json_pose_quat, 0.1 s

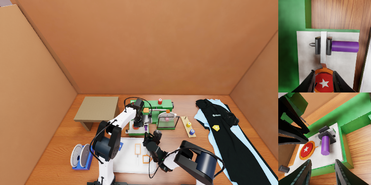R 308 27 83, 91 28 -31, 5 -82 -58, 33. L 383 79 95, 15 -20 -97, -99 -4 -14, 25. Camera -41 52 863, 70 5 -71, 3 -100 -3
{"right": {"position": [0.308, 0.027, 0.083], "rotation": [0.268, -0.797, 0.142, -0.522], "gripper": 0.033}, "left": {"position": [0.383, 0.079, 0.095], "rotation": [0.020, 0.711, -0.691, 0.124], "gripper": 0.025}}

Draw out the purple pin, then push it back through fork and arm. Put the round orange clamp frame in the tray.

{"right": {"position": [0.320, 0.030, 0.081], "rotation": [0.264, -0.791, 0.153, -0.530], "gripper": 0.032}, "left": {"position": [0.386, 0.075, 0.093], "rotation": [0.025, 0.713, -0.690, 0.120], "gripper": 0.024}}
